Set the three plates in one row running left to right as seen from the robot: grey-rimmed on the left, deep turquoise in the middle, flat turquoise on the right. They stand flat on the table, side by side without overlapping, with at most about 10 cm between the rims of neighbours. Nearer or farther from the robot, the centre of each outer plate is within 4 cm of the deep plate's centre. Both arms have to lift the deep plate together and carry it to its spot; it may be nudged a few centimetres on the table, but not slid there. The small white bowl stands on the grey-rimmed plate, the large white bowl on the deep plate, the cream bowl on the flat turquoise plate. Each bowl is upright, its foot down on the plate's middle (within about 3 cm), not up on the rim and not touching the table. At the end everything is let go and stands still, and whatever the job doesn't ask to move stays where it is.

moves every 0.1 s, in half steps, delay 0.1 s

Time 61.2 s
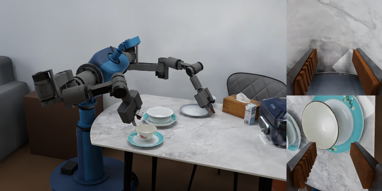C521 R492668602525587542455549425036 L608700699547583470447499415037 E500567

L497502503
L496502501
hold
hold
hold
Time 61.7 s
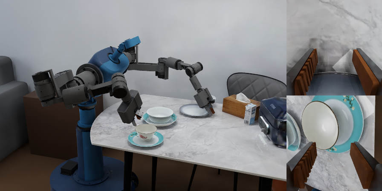C521 R492668602525587542455549425036 L608700700548583470447500415037 E500567

hold
L490502508
L480502514
L477500517
L485500512
L485500512
L480500514
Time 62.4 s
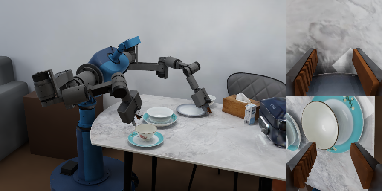C521 R492668602525587542455549425036 L602700703548583470447499415037 E500567

L478500517
L485500510
L485498510
L480498514
L478500517
